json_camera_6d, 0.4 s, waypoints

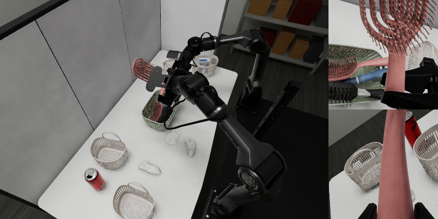R 24 -103 832, -58 80 -19, -62 -28 73, 25. L 9 -94 713, -33 -16 93, 42 -91 -1, 94. Camera 897, 0 -61 -79
{"right": {"position": [0.024, -0.103, 0.832], "rotation": [-0.534, -0.537, -0.653, -0.620, -0.277, 0.734], "gripper": 0.025}, "left": {"position": [0.009, -0.094, 0.713], "rotation": [-0.847, -0.384, -0.367, 0.418, -0.908, -0.014], "gripper": 0.094}}

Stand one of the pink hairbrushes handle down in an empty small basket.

{"right": {"position": [0.010, -0.079, 0.841], "rotation": [-0.415, -0.536, -0.735, -0.670, -0.367, 0.645], "gripper": 0.000}, "left": {"position": [-0.018, -0.098, 0.690], "rotation": [-0.799, -0.395, -0.453, 0.410, -0.909, 0.070], "gripper": 0.099}}
